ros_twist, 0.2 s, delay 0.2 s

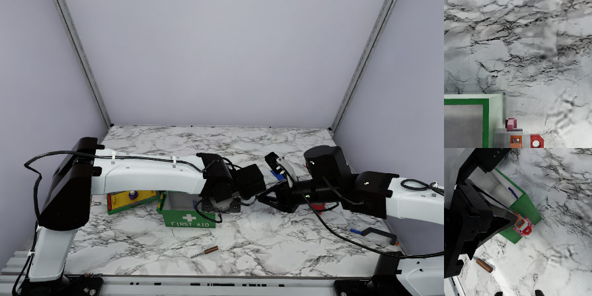R 187 -116 167, 28 78 -55, 72 -56 -42, 19. L 217 -5 97, 50 -1 -87, -3 -100 0, 6. Camera -175 -1 643, 76 0 -65, 1 -100 1

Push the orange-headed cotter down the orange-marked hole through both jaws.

right_twist: {linear: {x: 0.000, y: 0.000, z: 0.000}, angular: {x: 0.00, y: 0.00, z: 0.00}}
right_gripper: {position: 0.020}
left_twist: {linear: {x: 0.000, y: 0.001, z: -0.015}, angular: {x: 0.00, y: 0.00, z: 0.00}}
left_gripper: {position: 0.000}
